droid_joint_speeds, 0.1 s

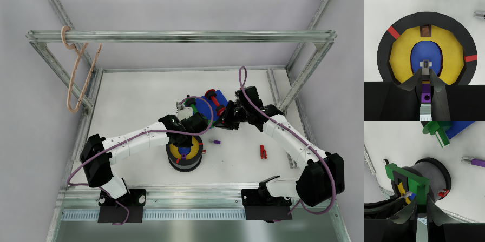R joints 22 75 59 -35 -20 50, 276 -109 189, 42 54 -73, -20 -73 -65, 12. L joints -60 92 77 -58 -25 -54, 208 33 154, 49 -3 -87, -7 -100 0, 10. Camera -167 16 969, 51 3 -86, -1 -100 -4

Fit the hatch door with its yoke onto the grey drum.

[0.00, 0.00, 0.00, 0.00, 0.00, 0.00, 1.00, 0.00, 0.00, 0.07, -0.04, 0.03, 0.07, 1.00]
